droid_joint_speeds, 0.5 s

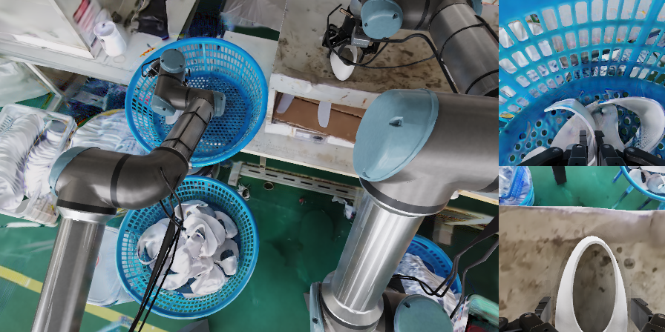R joints 69 -57 78 -109 -89 3, 695 -418 8, -1 3 -100, 40 92 3, 87. L joints 66 -11 42 -131 -75 121, 899 130 -302, 25 18 -95, 59 -81 1, 11. Camera 146 -13 779, 34 -7 -94, -23 -97 -1

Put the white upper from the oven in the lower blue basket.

[0.00, 0.00, 0.00, 0.00, 0.00, 0.00, 0.46, 0.00, 0.00, 0.00, 0.00, 0.00, 0.00, 1.00]
